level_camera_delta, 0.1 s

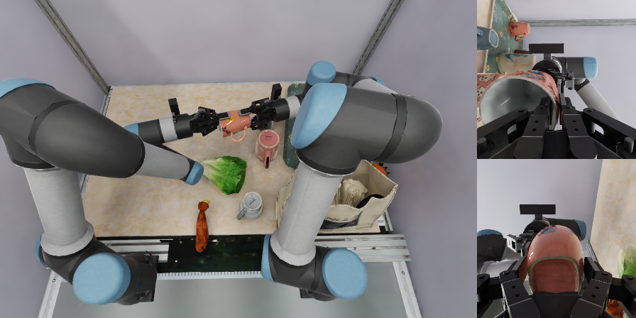R 7 684 481, -96 0 -28, 0 100 0, 66. L -53 646 462, 95 7 29, 7 -100 2, 8. Camera 909, -1 90 44, 100 1 0

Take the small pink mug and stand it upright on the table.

R500500500500500500519 L500500500500500500492
